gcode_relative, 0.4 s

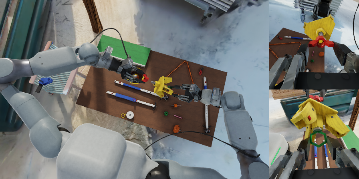R 401 -190 546, -2 94 -33, 100 1 -6, 36. L 405 -42 595, 0 -93 -37, -95 -12 30, 47. Camera 115 -83 1541, 23 7 -97, 30 -95 0

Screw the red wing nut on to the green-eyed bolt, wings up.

T1 G91 G1 X0.0 Y0.0 Z0.0 A0.0 B0.0 C0.0 S0.0
T2 G91 G1 X-1.2 Y-4.8 Z0.6 A-0.5 B-0.2 C-0.4 S3.1
